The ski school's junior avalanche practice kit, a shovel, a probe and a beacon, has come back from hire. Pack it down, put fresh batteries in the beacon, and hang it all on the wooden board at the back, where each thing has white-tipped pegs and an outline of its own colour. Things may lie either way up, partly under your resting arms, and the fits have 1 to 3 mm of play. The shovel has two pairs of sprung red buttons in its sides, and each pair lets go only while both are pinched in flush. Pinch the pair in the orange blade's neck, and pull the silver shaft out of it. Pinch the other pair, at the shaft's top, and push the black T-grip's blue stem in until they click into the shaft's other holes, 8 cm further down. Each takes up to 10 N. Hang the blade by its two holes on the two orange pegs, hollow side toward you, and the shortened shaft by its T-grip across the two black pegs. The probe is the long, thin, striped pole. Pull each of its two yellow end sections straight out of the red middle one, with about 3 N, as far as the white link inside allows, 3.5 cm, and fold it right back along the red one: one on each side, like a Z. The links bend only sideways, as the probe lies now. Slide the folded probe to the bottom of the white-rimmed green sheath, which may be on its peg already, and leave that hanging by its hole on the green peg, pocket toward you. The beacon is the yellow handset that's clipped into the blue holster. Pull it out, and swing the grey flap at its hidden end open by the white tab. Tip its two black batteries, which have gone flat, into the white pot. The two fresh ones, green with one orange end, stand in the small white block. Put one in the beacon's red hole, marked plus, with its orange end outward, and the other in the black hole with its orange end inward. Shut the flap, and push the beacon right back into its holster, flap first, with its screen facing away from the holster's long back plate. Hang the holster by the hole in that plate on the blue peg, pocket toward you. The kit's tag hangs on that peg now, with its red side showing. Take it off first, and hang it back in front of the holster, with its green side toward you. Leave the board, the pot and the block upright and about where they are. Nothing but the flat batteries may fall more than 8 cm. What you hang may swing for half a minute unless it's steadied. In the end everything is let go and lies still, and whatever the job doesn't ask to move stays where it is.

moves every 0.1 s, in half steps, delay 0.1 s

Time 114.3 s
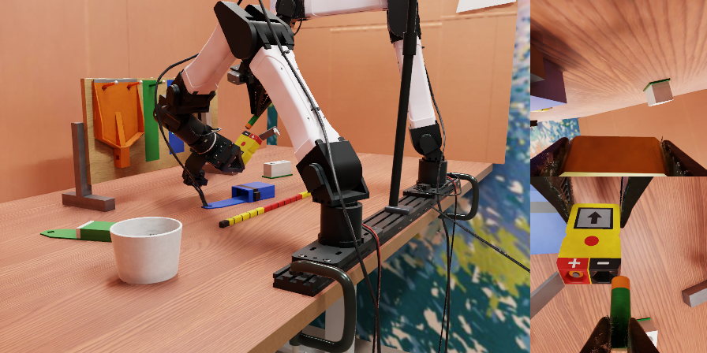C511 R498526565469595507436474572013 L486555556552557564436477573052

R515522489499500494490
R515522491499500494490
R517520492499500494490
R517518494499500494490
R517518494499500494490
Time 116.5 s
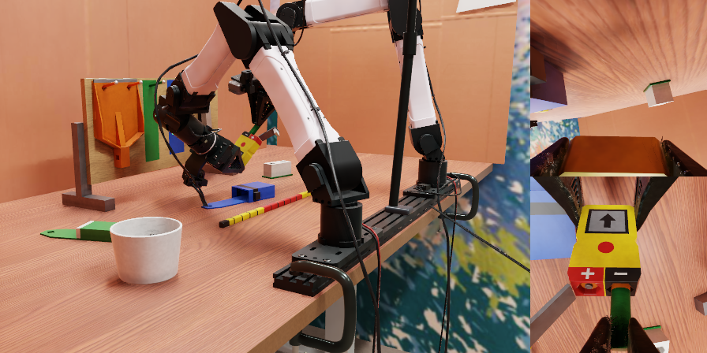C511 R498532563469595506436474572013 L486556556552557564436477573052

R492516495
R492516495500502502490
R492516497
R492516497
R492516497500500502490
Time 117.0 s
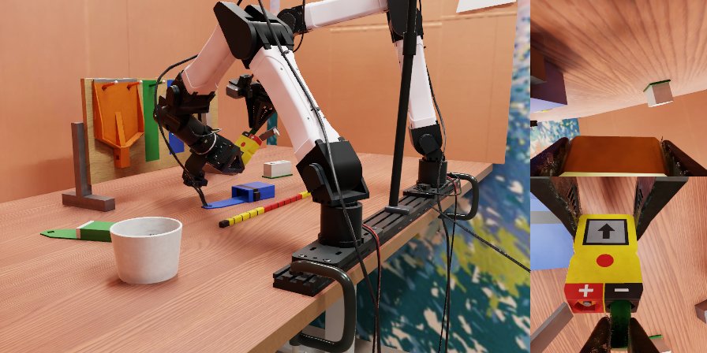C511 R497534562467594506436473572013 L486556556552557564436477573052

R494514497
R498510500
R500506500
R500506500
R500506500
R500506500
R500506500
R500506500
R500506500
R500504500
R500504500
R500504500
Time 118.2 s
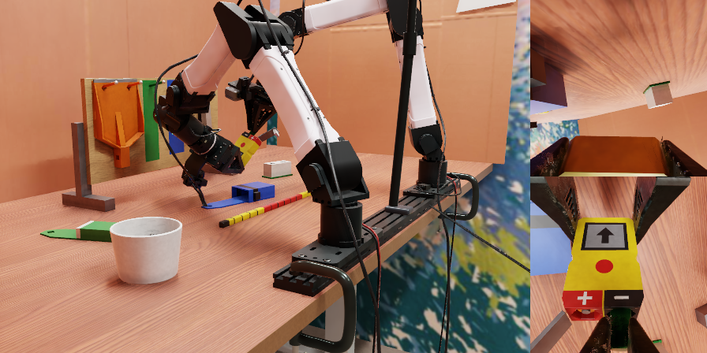C511 R496535562466594506437472572013 L486556556552557563436477573052

R500504500
hold
R500504500
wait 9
R500502500500500498514
R500502500500500498509
R500502500500500498506
L498504498
L498504500
L498504498
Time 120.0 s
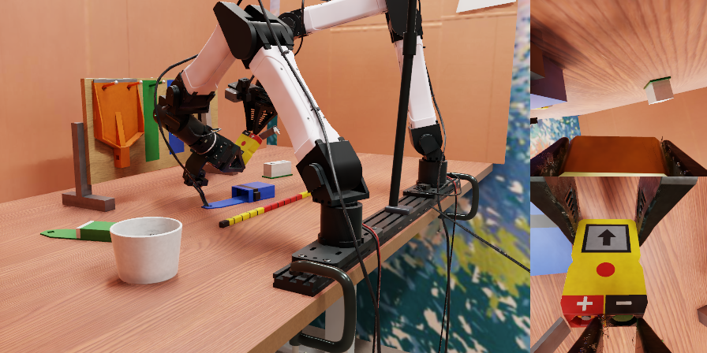C511 R496536562467594506436473572022 L487555556553556564436477573052

R498496502 L498504498
R500494504 L498504498
R501490506 L498504500
R513472507498496504500 L498504498
R527454511496496504500 L498504498
R524434500487492513479 L498504500
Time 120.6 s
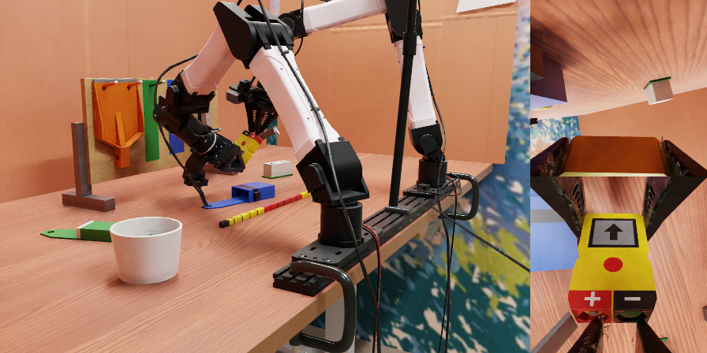C511 R499537562472596505435477572022 L487555556553556564436477573052

R515414491480492524479 L498504498
R497418472471492533495 L498504498
R487436452466492537500
R501470446477496528500
R530500443486502515500
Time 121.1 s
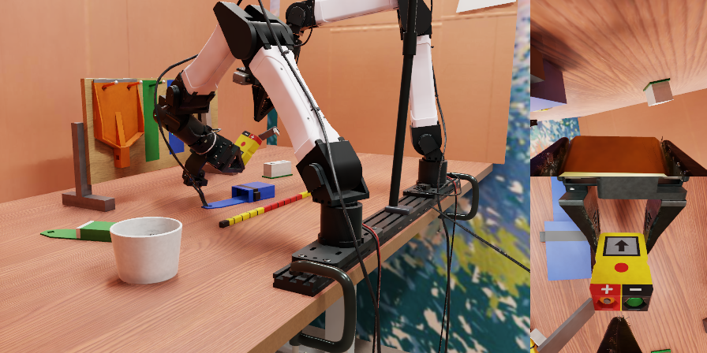C511 R499529557458590491436478574000 L486556556552557564436477573052

R546510440493502507500
R549508432497500508500
R543512452499500508500
R533520469501498508500
R522528496501500506500
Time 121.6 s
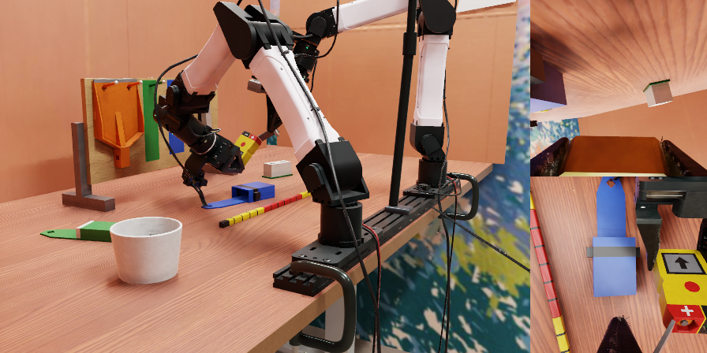C511 R507535545457589487434479573000 L486556556552557564436477573052

R517534510
R511522513501500506500
R509508515501500508500
R504486520501498508500
R501470528501496508500
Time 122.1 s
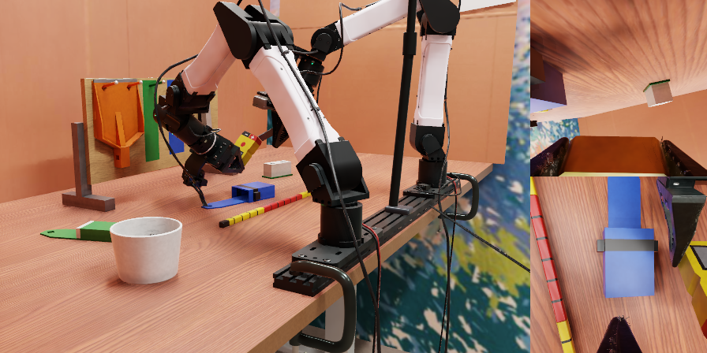C511 R509543546458590487434480573000 L486556556552557564436477573052

R496454538501496510500
R488440541501494512500
R471430545501494514500
R463434549502496516500
R449450553503498514500
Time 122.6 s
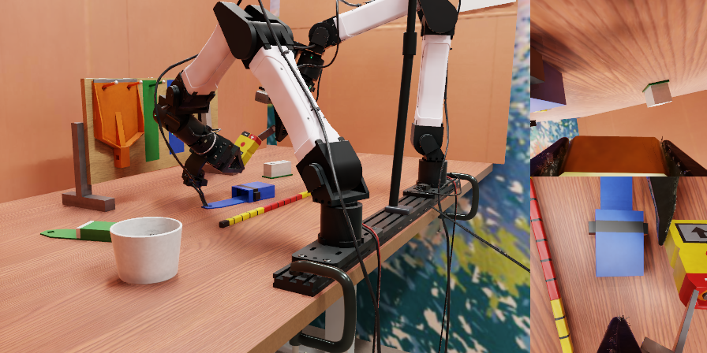C511 R510538552460591486433482572000 L486556556551557564435478573052

R447464551503500512500 L504498500
R446480541501500510500 L504498500
R446490533501502508500 L504498500
R452490521501500510500 L504498500
R458488516503498510500
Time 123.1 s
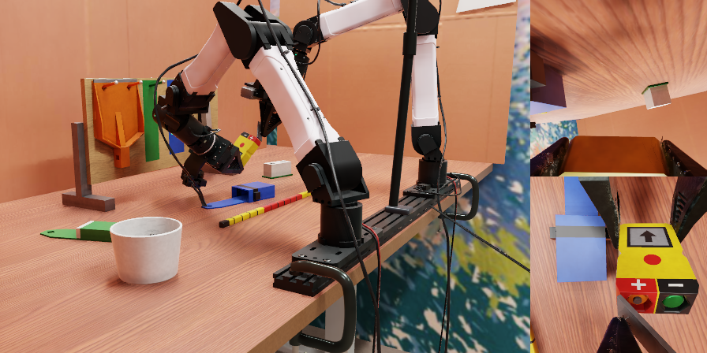C511 R501539558460591486434482573000 L485557556550559564435477572052

R466482515505500513500 L504494500
R472478515505500513500 L510492503504504496490
R476478518505500513500 L514490505505504494490
R476478518505500513500 L514492505505504494490
R476478516507500513500 L512492505505504494490
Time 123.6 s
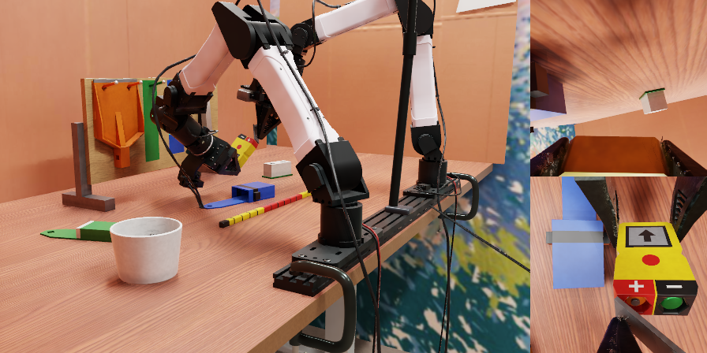C511 R500539558460590485434483573000 L484557555549559564434477572052

R476478516505500513500 L512492505504504496490
R478478516505500511500 L510492503504504496490
R480480516505500511500 L508496503
R483482514505500509500 L506498503
R493492507
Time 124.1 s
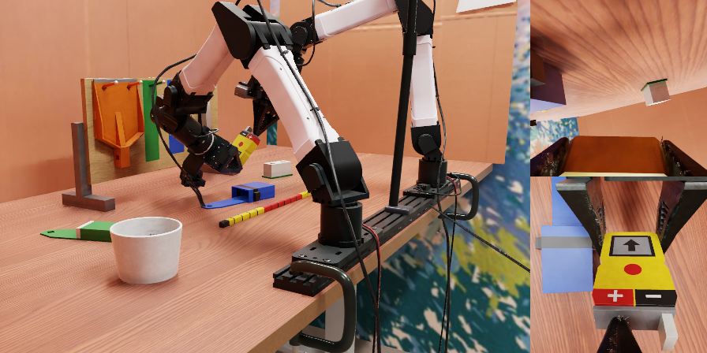C511 R497537560455589487435478573000 L485555556552556565436476573052

L498504500
L496504500
L496504500
L496504500
L496504500
L496504500
L496504500
L496504500
L496504500
L496502500
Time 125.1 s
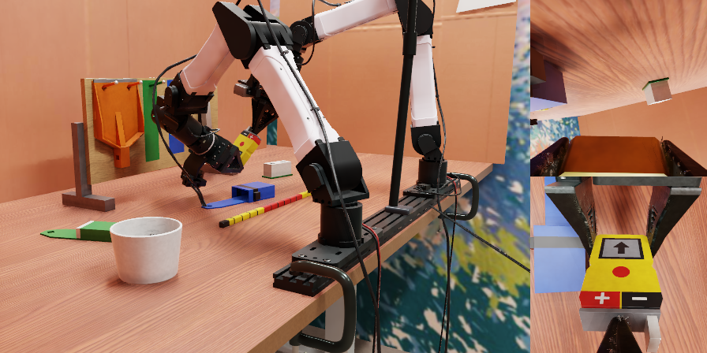C511 R497537560455589488435477572000 L486555556552556564436476573052

L496502500
L496502500
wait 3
R512488499
R522478498498498502500
R543462490489492505500 L488506495497498506490
R562444482483488510500 L477512488495496512490
R561466476466484523540 L456520455480494524490
R555508467451478529540 L439526426466492535490
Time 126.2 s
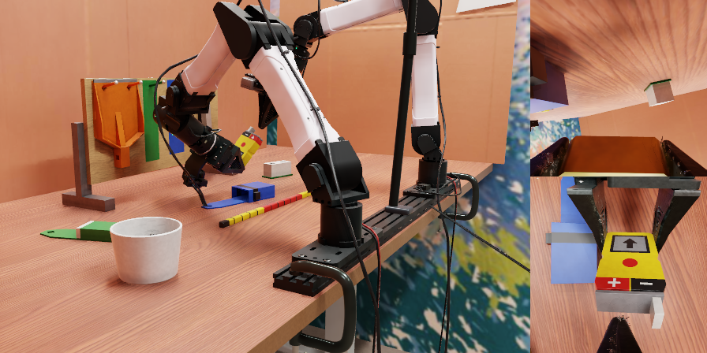C511 R503530560451585480434479572017 L487557555552559562436479574052

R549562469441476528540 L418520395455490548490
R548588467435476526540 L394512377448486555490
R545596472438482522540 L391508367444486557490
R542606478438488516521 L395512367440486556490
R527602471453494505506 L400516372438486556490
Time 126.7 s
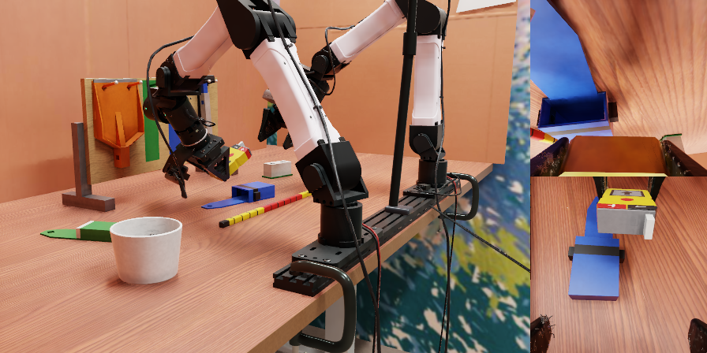C511 R508548561440563451432491573089 L476558533533586540435490575052

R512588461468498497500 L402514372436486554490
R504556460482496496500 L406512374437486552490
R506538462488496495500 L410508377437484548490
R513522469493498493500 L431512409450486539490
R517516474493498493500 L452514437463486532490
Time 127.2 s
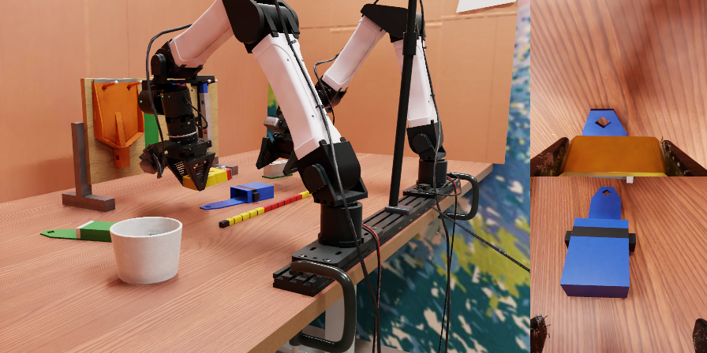C511 R506559559439556445431495572090 L465561515509599509432500574052

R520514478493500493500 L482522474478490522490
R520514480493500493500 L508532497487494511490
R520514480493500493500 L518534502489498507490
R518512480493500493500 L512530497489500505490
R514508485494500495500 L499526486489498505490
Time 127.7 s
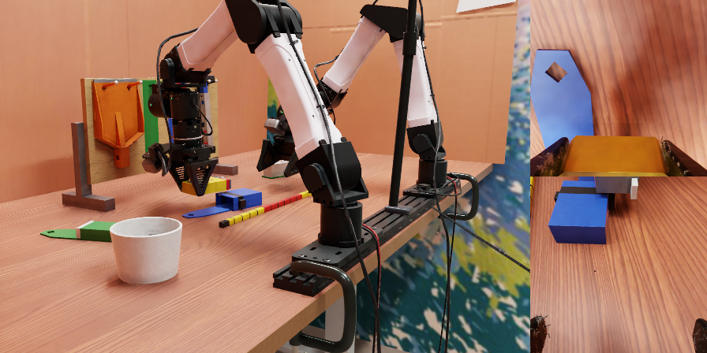C511 R508560557440557444431498572090 L467564517503600504431499573052

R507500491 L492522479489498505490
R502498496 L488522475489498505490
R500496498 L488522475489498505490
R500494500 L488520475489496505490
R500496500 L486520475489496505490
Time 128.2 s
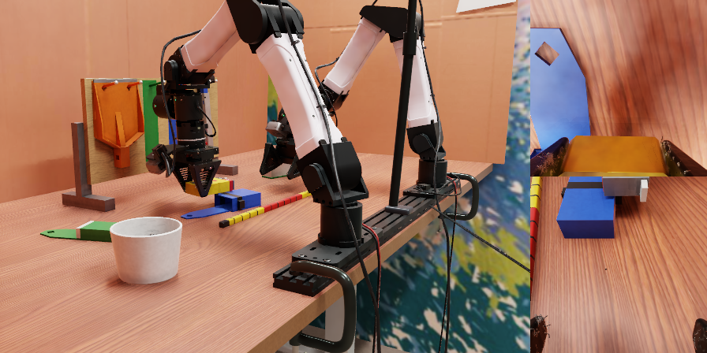C511 R509561556441557443431501572090 L467564518503600504431499573052

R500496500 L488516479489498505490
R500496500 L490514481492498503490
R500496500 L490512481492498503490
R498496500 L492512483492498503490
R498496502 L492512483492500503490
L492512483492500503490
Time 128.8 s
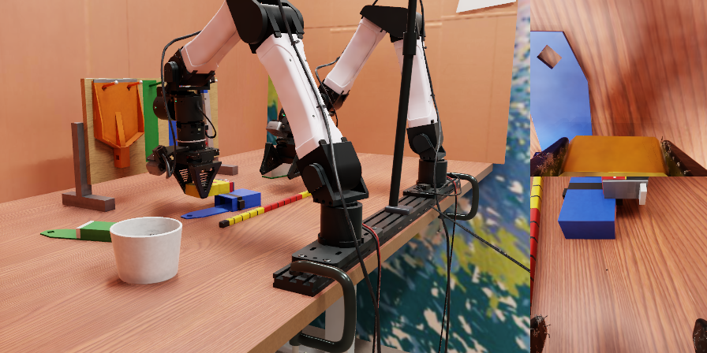C511 R509561556441556443431500572090 L467565517503600504431499573052

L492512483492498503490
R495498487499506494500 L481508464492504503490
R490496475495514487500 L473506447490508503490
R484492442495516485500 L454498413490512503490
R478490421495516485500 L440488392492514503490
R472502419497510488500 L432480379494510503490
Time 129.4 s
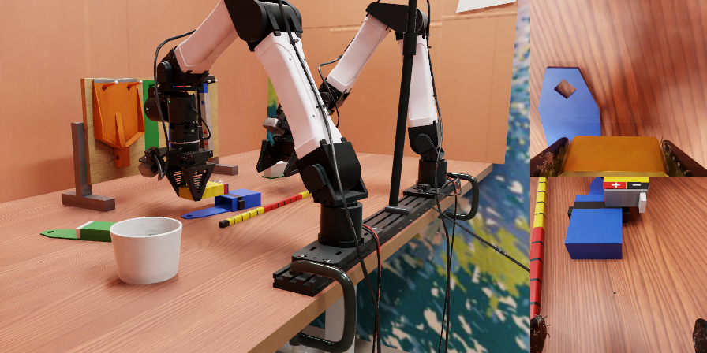C511 R506557546440556443431500572090 L462565507503600502432501573052

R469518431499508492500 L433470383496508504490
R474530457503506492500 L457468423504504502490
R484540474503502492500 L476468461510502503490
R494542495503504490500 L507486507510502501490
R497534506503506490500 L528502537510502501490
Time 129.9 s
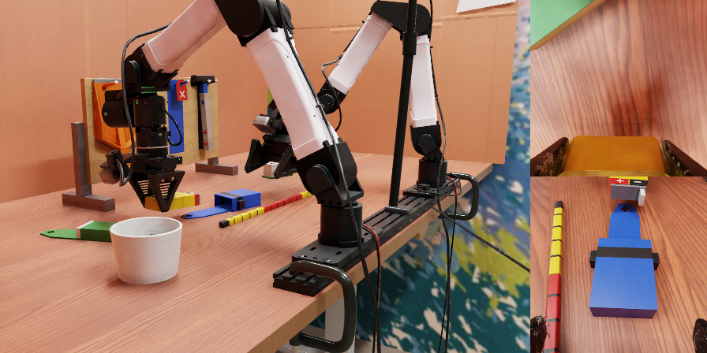C511 R501557534440554441429498571090 L453565488502600495430505571052

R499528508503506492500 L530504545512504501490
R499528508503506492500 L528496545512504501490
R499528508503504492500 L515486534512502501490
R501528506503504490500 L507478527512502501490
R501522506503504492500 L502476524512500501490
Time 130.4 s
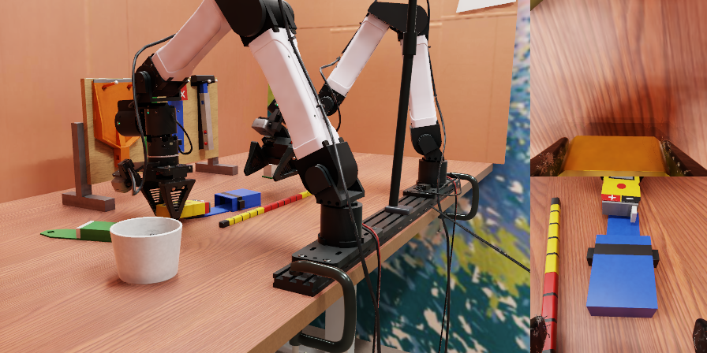C511 R500559534440555442430499571090 L457569491502600495431505572052

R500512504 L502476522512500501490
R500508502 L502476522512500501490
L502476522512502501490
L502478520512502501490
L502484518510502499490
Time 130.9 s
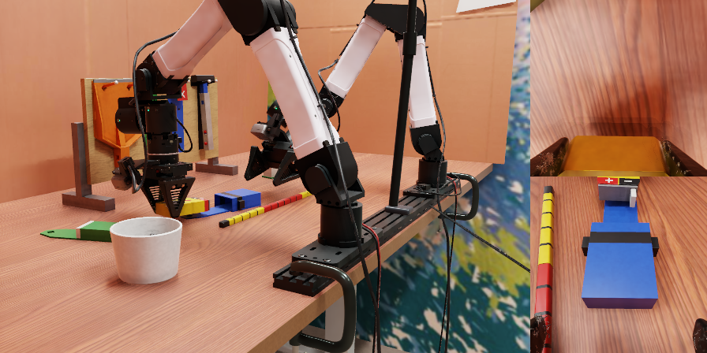C511 R501561535441557444431500572090 L457567492501600497431503572052

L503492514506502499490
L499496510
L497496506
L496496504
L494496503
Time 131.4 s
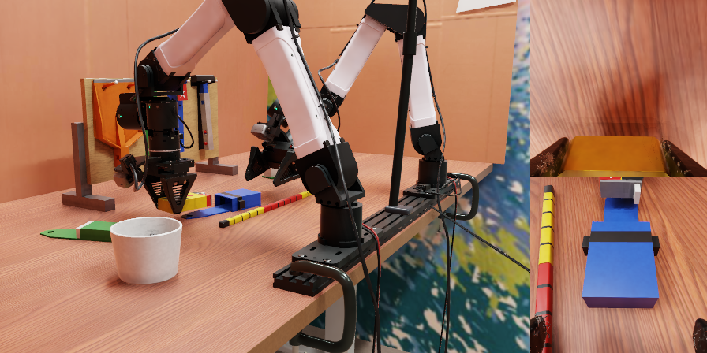C511 R501561535441557443431500572090 L458567494502600500431501572052

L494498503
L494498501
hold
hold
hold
